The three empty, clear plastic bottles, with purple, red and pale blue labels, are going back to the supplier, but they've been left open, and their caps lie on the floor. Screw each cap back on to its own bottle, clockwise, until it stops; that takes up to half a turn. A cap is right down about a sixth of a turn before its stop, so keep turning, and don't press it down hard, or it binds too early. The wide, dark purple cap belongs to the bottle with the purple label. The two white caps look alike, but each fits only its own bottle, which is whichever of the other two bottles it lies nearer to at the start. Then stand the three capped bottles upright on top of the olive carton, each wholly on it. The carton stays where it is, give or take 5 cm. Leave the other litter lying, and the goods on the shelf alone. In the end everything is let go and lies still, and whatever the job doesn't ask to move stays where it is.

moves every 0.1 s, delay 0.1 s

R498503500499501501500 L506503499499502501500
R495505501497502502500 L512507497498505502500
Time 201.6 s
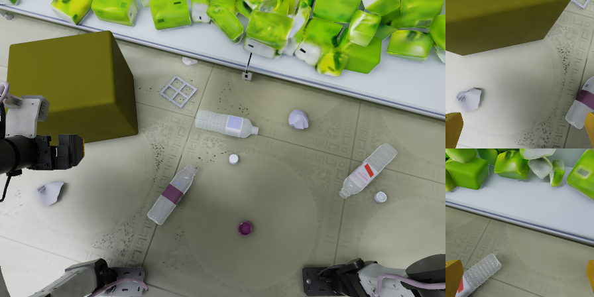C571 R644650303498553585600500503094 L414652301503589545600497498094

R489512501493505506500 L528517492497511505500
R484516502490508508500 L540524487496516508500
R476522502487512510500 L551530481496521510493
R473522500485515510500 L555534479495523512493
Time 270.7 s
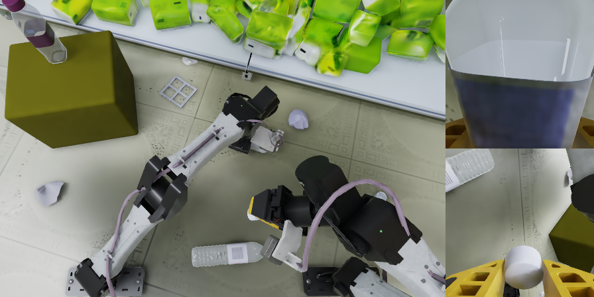C571 R516666267428570505434430525026 L515723333506598518466519408052

L492474490500500499490
L490461484500499497490
L489452475500498492490
L489447470501496487490
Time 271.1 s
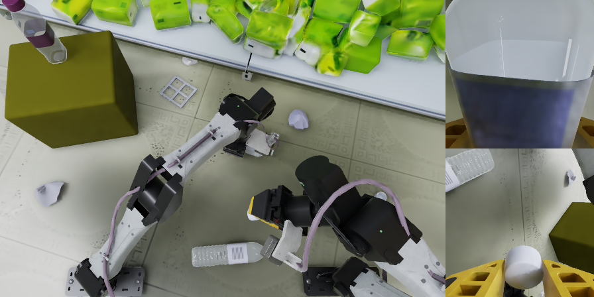C571 R516666267428570505434430525026 L509719328503599515466515407052

L488454460499492482490
L487465453495490479490
L485476445491488477490
L484481441489487476490
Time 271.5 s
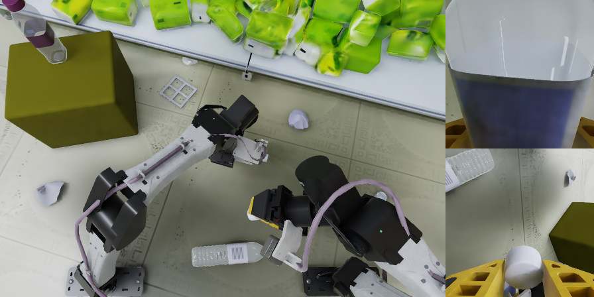C571 R516666267428570505434430525026 L502708314519597516476520405052

L484482437487486475490
L485480436486486473490
L487478436485487473490
L488478436484488473490
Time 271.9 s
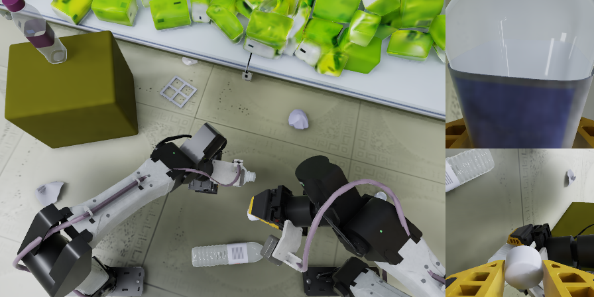C571 R516666267428570505434430525026 L493704294539591511494515401052

L493477438484492474490
L497476440485495475490
L503475448488499478490
L507475455490502480490
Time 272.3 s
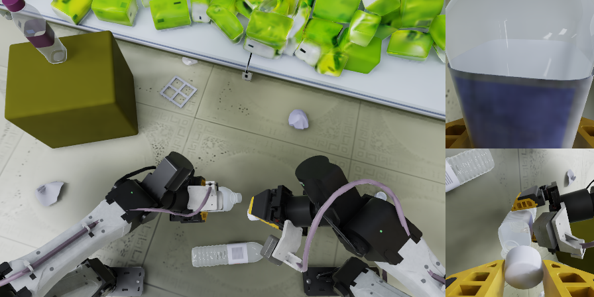C571 R516666267428570505434430525026 L487699276559581507504505400052

L510479467492503485490
L510484475493504490490
L509489484495503493490
L508492489496503495490
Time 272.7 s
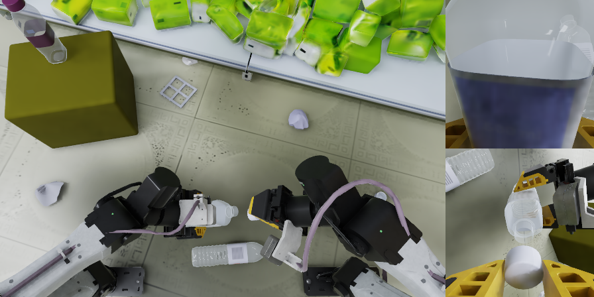C571 R516666267428570505434430525026 L488694269567574503503501400052

L507494492497502496490
L508494493497503496490
L508494493497503497490
L508494494498503497490
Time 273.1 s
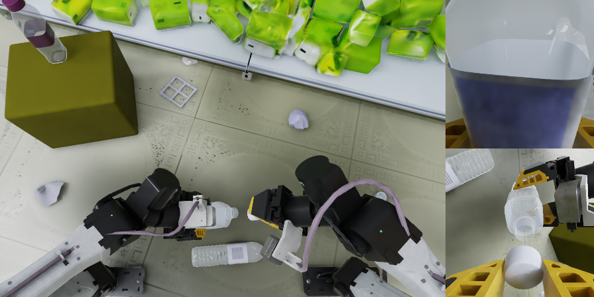C571 R516666267428570505434430525026 L488694268568574502503500400052

L507494495498502497490
L505495498
L503496500
L502497501
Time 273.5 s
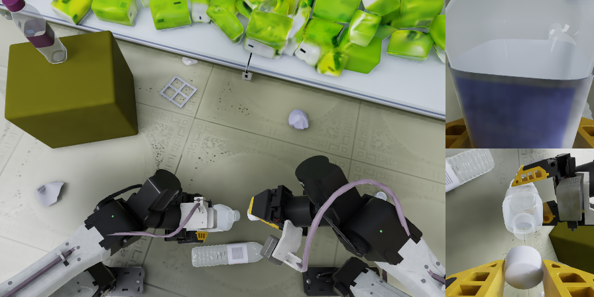C571 R516666267428570505434430525026 L490694267569572499501497400052

L502497502
L502497502
L502497502
L502497502
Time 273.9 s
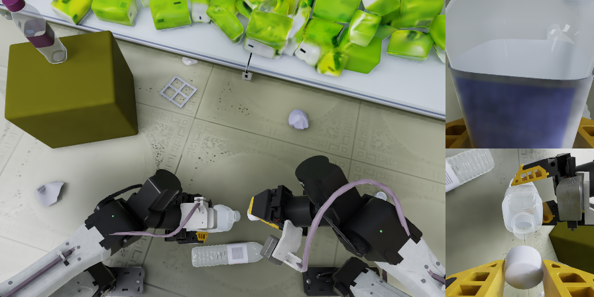C571 R516666267428570505434430525026 L490694266569572498501497400052

L501497502
L500499501
L500499501
hold
